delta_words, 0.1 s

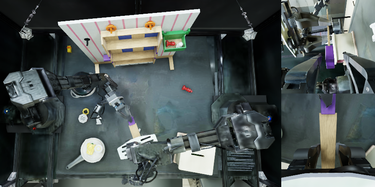R -2 718 -127, 3 100 -2, 94 -2 34, 34. L -35 733 -40, 53 0 -85, 3 100 2, 36. Camera 855, 1 99 11, 100 -1 0

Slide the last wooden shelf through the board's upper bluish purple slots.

R up 2 away 1 tipaway 0 close 34 L close 1
